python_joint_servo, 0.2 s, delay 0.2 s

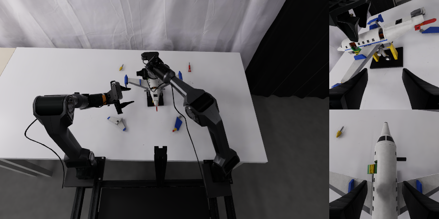R joints 35 127 -115 -18 59 41, 443 23 161, 50 7 -86, 13 -99 -1, 61. L joints 2 100 -35 80 -57 -5, 333 139 126, 46 -78 -44, -86 -27 -43, 60. Camera -191 -29 918, 49 -1 -87, 2 -100 2
right.servo_j([0.604, 2.213, -2.005, -0.312, 1.032, 0.714])
right.gripper.move(0.061)
left.servo_j([0.031, 1.753, -0.616, 1.400, -0.988, -0.094])
left.gripper.move(0.060)

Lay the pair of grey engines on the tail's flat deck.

right.servo_j([0.609, 2.201, -2.006, -0.314, 1.050, 0.714])
right.gripper.move(0.062)
